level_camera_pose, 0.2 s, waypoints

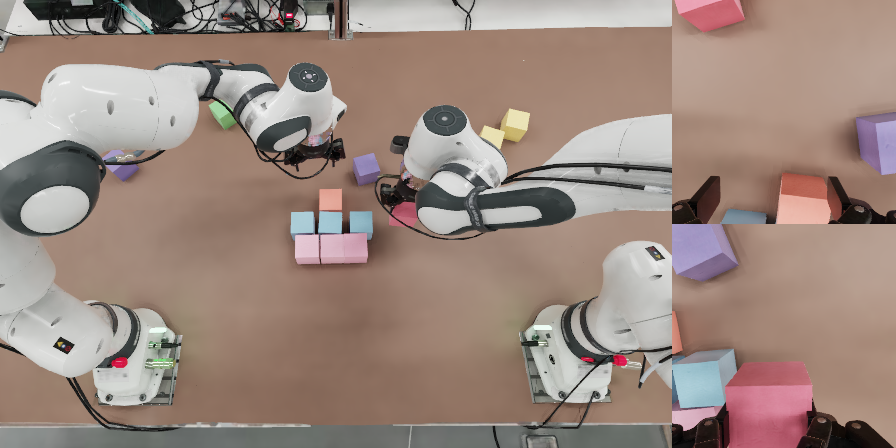R 158 901 379, -5 100 -4, 99 5 -9, 53. L -63 920 509, -2 100 3, 99 2 12, 86. Camera 1039, -1 94 35, 100 1 0
R539725345495600496599505491053 L484730377498600503599502512086

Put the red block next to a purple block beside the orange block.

R525723356500600500600500497012 L473730395500600501597500523086
